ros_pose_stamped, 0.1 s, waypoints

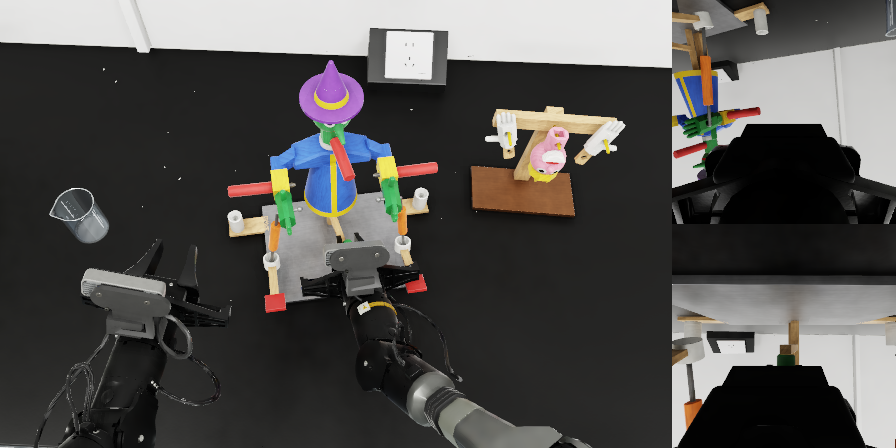R 520 -42 72, 92 12 -37, -13 99 0, 20. L 445 175 200, 98 -13 -17, 15 98 13, 35. Camera 135 -4 824, 49 -2 -87, -3 -100 1
right_pose: {position: {x: 0.5201, y: -0.0423, z: 0.0718}, orientation: {x: -0.054, y: 0.826, z: 0.036, w: 0.561}}
right_gripper: {position: 0.0195}
left_pose: {position: {x: 0.4452, y: 0.1745, z: 0.1998}, orientation: {x: 0.099, y: 0.757, z: 0.000, w: 0.646}}
left_gripper: {position: 0.0345}

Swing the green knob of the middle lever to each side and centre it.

right_pose: {position: {x: 0.5263, y: -0.0588, z: 0.0720}, orientation: {x: -0.042, y: 0.825, z: 0.018, w: 0.563}}
right_gripper: {position: 0.0182}
left_pose: {position: {x: 0.4456, y: 0.1742, z: 0.2003}, orientation: {x: 0.099, y: 0.758, z: 0.001, w: 0.645}}
left_gripper: {position: 0.0360}
